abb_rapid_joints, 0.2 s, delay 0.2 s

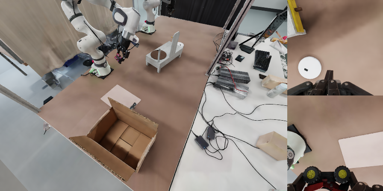R joints -9 -35 25 -150 -5 97 -58, 266 -517 278, -28 -38 -88, 92 -38 -13, 80. L joints -21 -29 -8 -140 -4 111 93, 342 337 331, -1 0 -100, -88 48 1, 1. Camera 853 -1111 864, -31 50 -81, 86 51 -2
T_ROB_R: MoveAbsJ [-8.8,-35.1,25.0,-150.1,-5.3,96.7,-57.9], vmax, fine, tool0;
T_ROB_R: g_MoveTo 80.2;
T_ROB_L: MoveAbsJ [-21.1,-28.6,-8.1,-140.2,-3.7,111.2,92.7], vmax, fine, tool0;
T_ROB_L: g_MoveTo 0.6;

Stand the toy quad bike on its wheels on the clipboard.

T_ROB_R: MoveAbsJ [-21.5,-20.6,26.1,-152.9,-25.1,104.0,-46.4], vmax, fine, tool0;
T_ROB_R: g_MoveTo 40.0;
T_ROB_L: g_MoveTo 0.5;
